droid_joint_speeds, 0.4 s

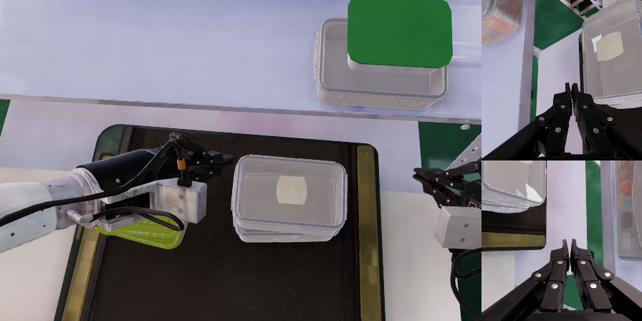R joints 69 -28 -48 82 -78 -44 -13, 546 -222 304, 59 50 -63, 72 1 69, 0. L joints -71 44 48 -81 84 45 6, 544 72 298, 51 -67 -54, -74 -2 -68, 0. Camera 228 20 1060, 38 4 -92, 10 -100 0

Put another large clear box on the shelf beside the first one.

[-0.29, -0.28, -0.16, -0.12, -0.29, 0.37, 0.08, 1.00, 0.26, -0.01, 0.17, -0.02, 0.49, -0.30, -0.33, 1.00]
